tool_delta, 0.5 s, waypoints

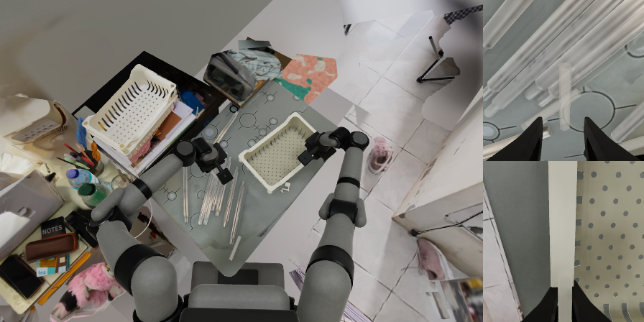R 285 1098 478, -17 98 -6, -65 -7 76, 9. L -92 1069 424, -1 100 0, -81 -1 -59, 31. Camera 1154, 1 92 39, 100 -2 0

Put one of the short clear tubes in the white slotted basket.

R500500500500500500496 L504502558500497500501
